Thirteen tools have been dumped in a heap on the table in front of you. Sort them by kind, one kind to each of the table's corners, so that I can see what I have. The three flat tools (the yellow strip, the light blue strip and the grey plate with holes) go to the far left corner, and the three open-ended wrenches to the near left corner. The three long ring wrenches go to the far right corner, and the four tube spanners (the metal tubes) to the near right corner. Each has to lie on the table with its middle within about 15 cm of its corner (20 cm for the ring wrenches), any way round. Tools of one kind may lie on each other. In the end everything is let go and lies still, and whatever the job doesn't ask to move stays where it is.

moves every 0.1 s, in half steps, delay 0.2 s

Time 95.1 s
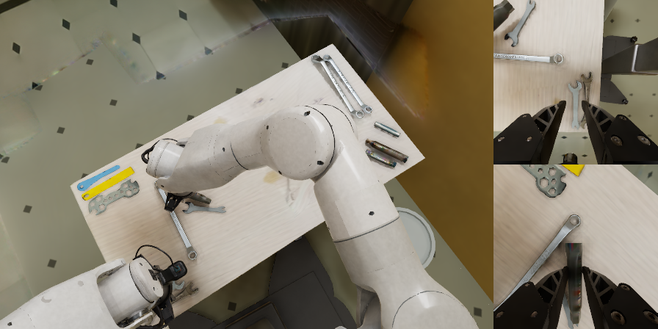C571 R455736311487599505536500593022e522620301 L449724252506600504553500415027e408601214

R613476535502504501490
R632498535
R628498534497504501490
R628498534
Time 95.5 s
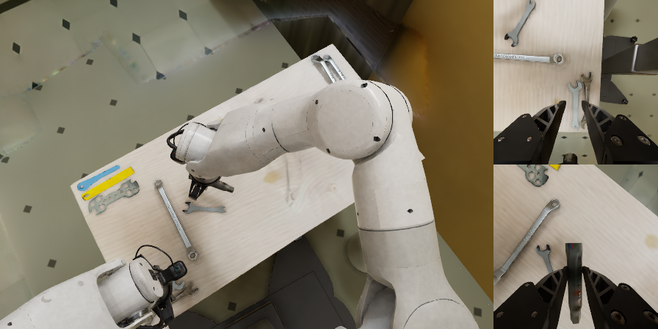C571 R474728317487599506537499593022e538611304 L449724252506600504553500415027e408601214

R626498535500504500490
R624498534e616504487
R626498535500506500490e616508479
R626498535499508502490
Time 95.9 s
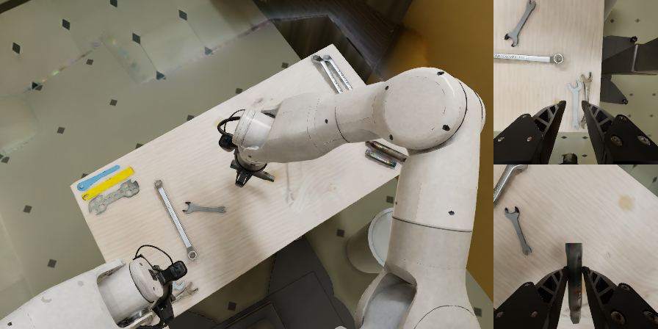C571 R500728325487599506539499592022e559608304 L449724252506600504553500415027e408601214

R625498537
R625498537
R624498539500506500490
R625496543502508501490
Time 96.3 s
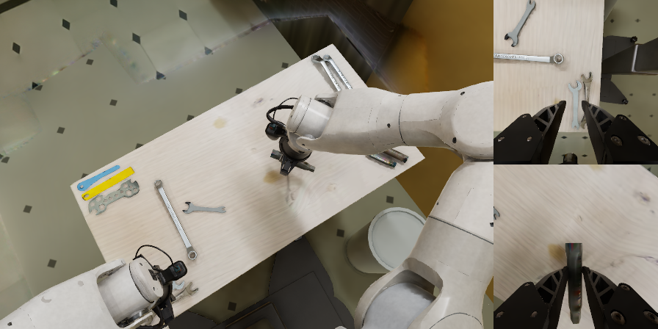C571 R526728332487599506541500591022e580610298 L449724252506600504553500415027e408601214

R627498544502508501490
R625498543502506501490
R627498544502506501490
R629498543502506501490
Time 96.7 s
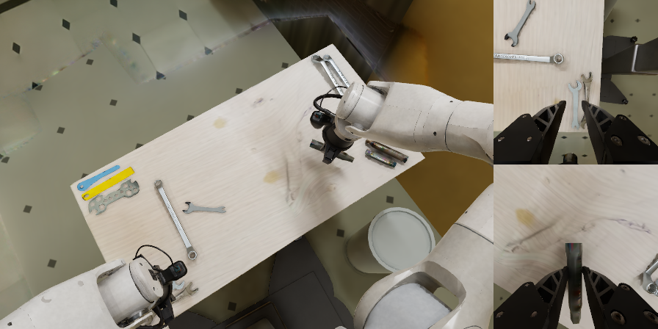C571 R549729338487599506543500590022e593611291 L449724252506600504553500415027e408601214

R631498543
R627506542502506501490
R625514541503506499490
R593536525
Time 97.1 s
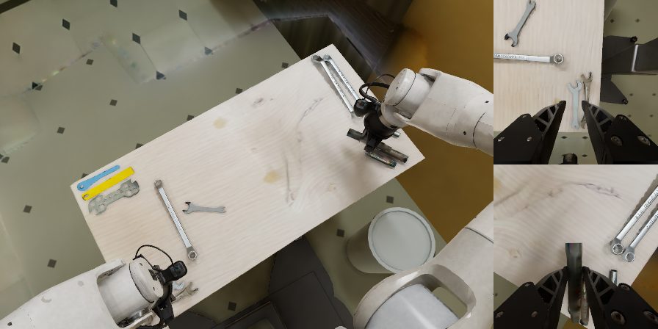C571 R578729347486599507545500589022e598613287 L449724252506600504553500415027e408601214

R558550517
R524548504e484534522
R513540500
R504528499
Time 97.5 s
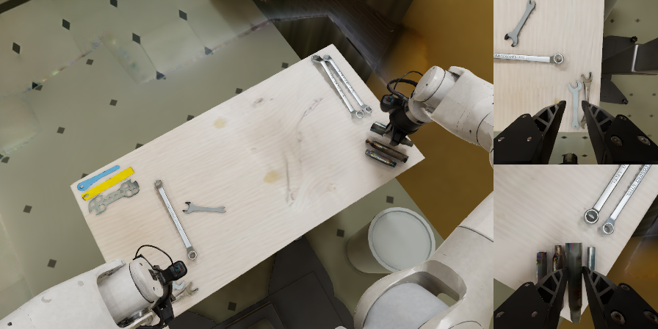C571 R593735353487599508546499589022e598619289 L449724252506600504553500415027e408601214

R502520501
R499508502
hold
hold
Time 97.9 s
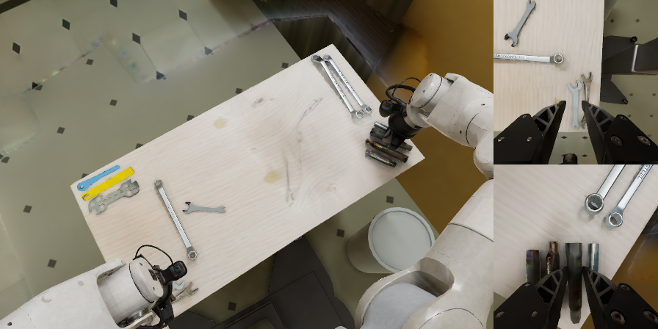C571 R595741352487599507547500588022e595623292 L449724252506600504553500415027e408601214

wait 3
R499498502500502500514 L506500517500506500500
R499498502500502500509 L513502535499510502500
R499496502500500500507 L522506561501516503500
L529508579501522503500
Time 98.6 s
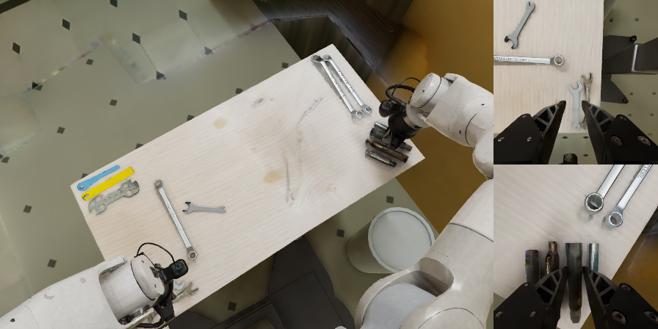C571 R595741352487599507547500588027e595623292 L450724254506600503551500414027e410601217

R501482498 L534508600501530503500
R499466497 L536510611501534504500
R496446499 L539510616501536504500
R496434499 L539510616501536504500
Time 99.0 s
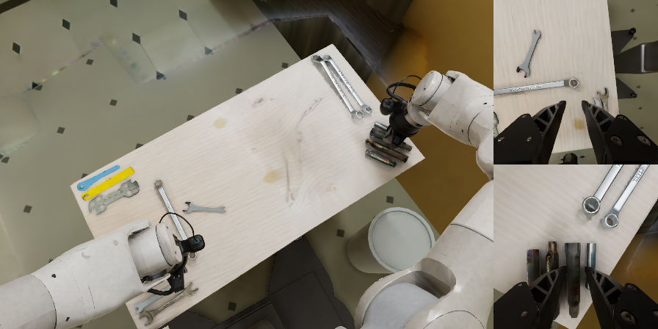C571 R595740353488599507547499588031e596622291 L455725267505600502537500407027e417602228

R495442502 L535516613501534504500
R496456501 L533522608501532504500
R496470499 L521534578501522504500
R497478497 L509542550501516503500
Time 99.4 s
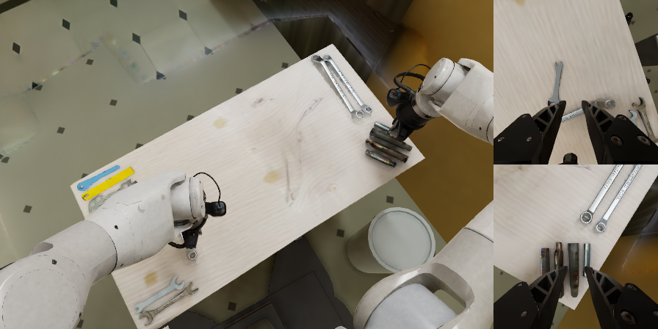C571 R595727353488599507547499588031e599615287 L465729293502600500507500400027e435608244

R499490497 L503540520499510502500
L499532508
L497524501
L498520499
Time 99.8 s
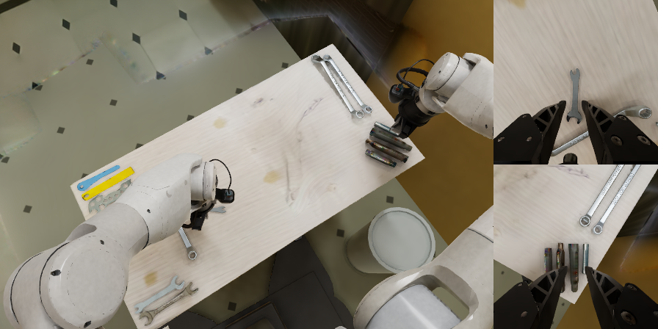C571 R595724353487599508547499588031e599612286 L467735302500600501496501400027e442616250

L500510500
L500504500
hold
hold
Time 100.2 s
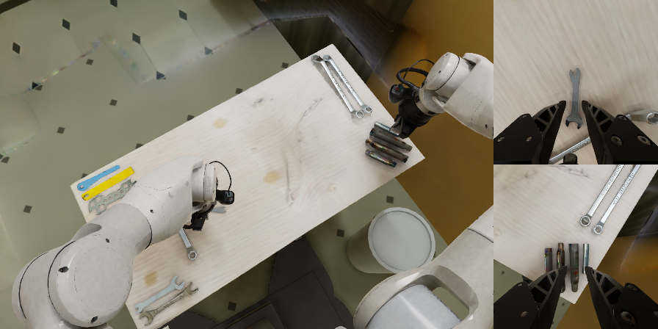C571 R594724353487599507547499588031e599612286 L467739302500600500496500400027e443619250

hold
L501504496
L499508496
L499510496
L499510497
L500510500
L500510500e490516498
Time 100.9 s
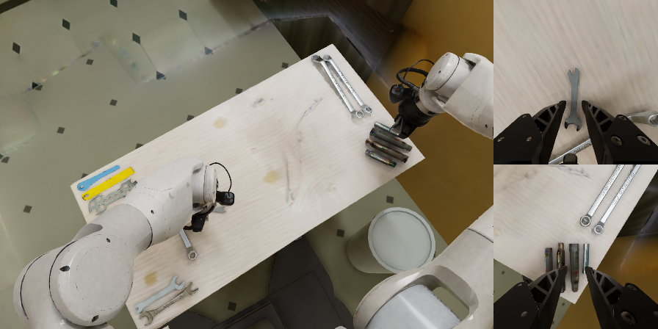C571 R594724353487599507547499588031e599612286 L467740301500600500496500400027e443620251

L500510500e488518498
L500510500
L499510502
L498512499
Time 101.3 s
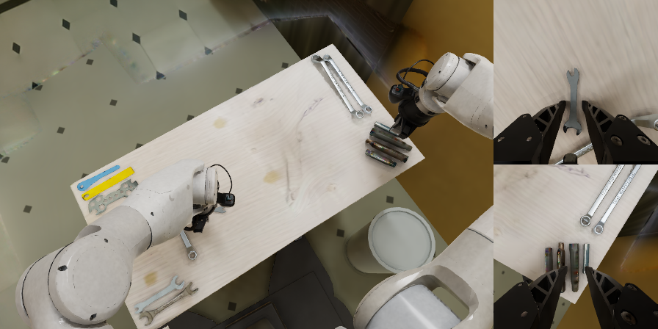C571 R594724352487599507547500588031e599612286 L467742301500600500496500400027e442622251

L500500500
L500500500
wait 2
L500500500500500500472
L500500500500500500472
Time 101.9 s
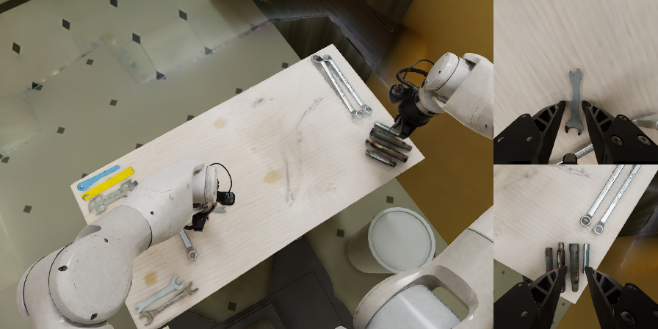C571 R594724352487599507547500588031e599612286 L467742302500600500496500400028e442623251

L500500500500500500484
L500500500500500500484
L500500500500500500484
hold
